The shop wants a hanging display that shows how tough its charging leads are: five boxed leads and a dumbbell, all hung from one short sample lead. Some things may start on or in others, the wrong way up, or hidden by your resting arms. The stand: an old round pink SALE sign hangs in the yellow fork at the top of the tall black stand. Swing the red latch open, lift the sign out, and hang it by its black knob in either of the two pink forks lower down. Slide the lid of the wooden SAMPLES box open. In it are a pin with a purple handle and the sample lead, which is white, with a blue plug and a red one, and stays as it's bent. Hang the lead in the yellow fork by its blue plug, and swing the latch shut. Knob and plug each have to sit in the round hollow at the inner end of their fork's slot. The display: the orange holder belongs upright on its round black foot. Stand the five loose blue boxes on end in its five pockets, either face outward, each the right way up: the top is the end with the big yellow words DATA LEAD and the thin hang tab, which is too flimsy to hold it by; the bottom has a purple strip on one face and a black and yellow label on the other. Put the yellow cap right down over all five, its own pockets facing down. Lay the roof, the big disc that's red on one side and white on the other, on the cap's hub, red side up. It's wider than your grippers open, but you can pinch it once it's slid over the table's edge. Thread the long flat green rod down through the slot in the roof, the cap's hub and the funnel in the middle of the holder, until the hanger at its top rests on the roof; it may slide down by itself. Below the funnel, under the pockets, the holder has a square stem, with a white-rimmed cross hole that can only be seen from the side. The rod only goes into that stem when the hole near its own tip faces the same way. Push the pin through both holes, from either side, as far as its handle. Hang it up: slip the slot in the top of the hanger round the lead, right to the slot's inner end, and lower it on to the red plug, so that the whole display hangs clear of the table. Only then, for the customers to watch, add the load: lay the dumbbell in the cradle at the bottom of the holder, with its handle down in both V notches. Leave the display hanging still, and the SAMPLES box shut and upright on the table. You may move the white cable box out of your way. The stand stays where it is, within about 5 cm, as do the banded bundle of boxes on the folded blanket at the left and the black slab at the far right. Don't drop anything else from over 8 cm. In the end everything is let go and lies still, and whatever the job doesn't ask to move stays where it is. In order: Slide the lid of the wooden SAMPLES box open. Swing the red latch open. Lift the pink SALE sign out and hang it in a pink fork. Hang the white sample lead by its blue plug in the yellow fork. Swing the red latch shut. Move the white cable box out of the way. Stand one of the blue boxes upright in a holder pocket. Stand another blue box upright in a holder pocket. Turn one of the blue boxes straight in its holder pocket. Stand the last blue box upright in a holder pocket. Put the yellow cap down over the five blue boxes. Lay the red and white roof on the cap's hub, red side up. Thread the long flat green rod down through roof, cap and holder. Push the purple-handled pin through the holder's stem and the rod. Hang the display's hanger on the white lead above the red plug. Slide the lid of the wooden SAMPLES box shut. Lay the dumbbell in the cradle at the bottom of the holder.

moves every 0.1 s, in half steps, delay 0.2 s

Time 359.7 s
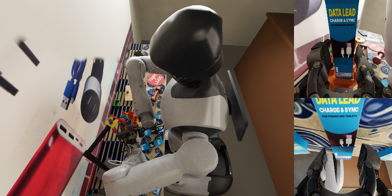C556 R517764353533594506479501598061e482637388 L465709347470482594595486528041e473649256

R496504500 L510510503495500512500
L508510503493500507500
L508510505493500507500
L508512505491500507500
L506508503493500505500
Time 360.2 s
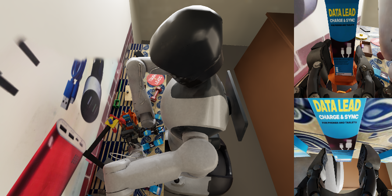C556 R517765353533594506479501598061e482638387 L467712348472483594596497528041e472650261

L502504500
hold
hold
hold
R500500500500500500460 L500502500500500500519
R500500500500500500460 L500502500500500500519
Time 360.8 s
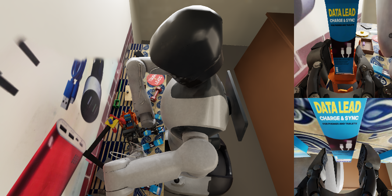C556 R517765353533594506479501598061e482638387 L468713348472485595596500528041e472650261

R500500500500500500460 L500500500500500500514
R500500500500500500460
R500500500500500500460
R500500500500500500460
hold
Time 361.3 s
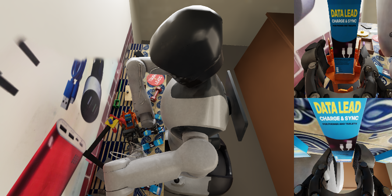C556 R517765353533594506479501598041e482638388 L468713348472485595596500528059e472650261

R502496500
R504492500
R509482509 L503502490
R514474518 L506502482
R516472536 L509506467
R517472550 L512508457
R516474564498496496490 L510510459496498498500
